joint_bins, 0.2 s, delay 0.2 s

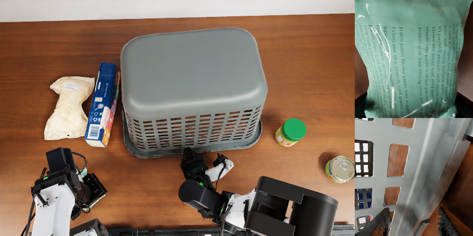R joints 66 103 19 46 43 108, 236 0 35, 86 25 -44, -38 -27 -89, 43. L joints 20 64 23 -50 -1 -19, 120 292 15, -1 -1 -100, 64 -77 0, 68. Camera 24 34 895, 36 0 -93, -2 -100 -1

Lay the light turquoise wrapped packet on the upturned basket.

137 115 121 115 133 136 111 128 122 142 106 128 127 163
